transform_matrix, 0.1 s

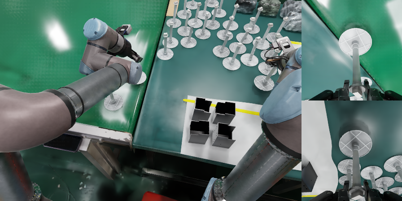R 655 -524 139, 58 -20 -79, 32 95 0, 28. L 695 110 159, 37 -39 -84, 72 69 0, 28. Camera 9 8 880, 53 4 -85, 2 -100 -4
right matrix: -0.750 0.316 0.582 0.655 0.248 0.949 -0.195 -0.524 -0.614 -0.002 -0.790 0.139; gripper: 0.028
left matrix: -0.580 0.724 0.374 0.695 0.609 0.690 -0.391 0.110 -0.541 0.001 -0.841 0.159; gripper: 0.028

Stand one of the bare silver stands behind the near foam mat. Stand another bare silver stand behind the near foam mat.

right matrix: -0.750 0.317 0.581 0.655 0.250 0.948 -0.195 -0.524 -0.613 -0.002 -0.790 0.139; gripper: 0.000
left matrix: -0.590 0.702 0.399 0.706 0.592 0.712 -0.378 -0.026 -0.550 0.013 -0.835 0.150; gripper: 0.000
